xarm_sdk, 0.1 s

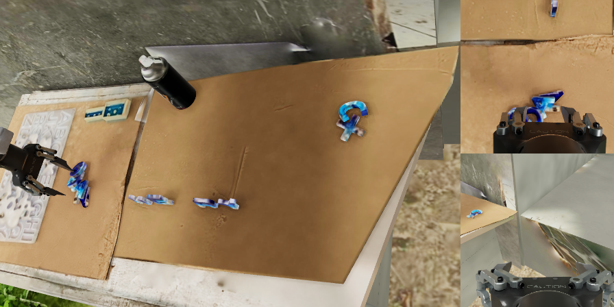R 296 -557 223, 70 41 -58, 51 -86 1, 101. L 358 567 68, -1 -1 -100, -100 -1 1, 56. Camera 175 -202 704, 33 47 -82, 18 -88 -44
right.set_servo_cartesian([296.5, -557.4, 223.1, 178.6, -54.3, 31.9])
right.set_gripper_position(850)
left.set_servo_cartesian([357.9, 567.3, 68.4, 179.1, -0.6, -89.3])
left.set_gripper_position(473)

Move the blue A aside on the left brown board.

left.set_servo_cartesian([359.0, 573.7, 68.2, 179.2, -0.6, -89.3])
left.set_gripper_position(482)
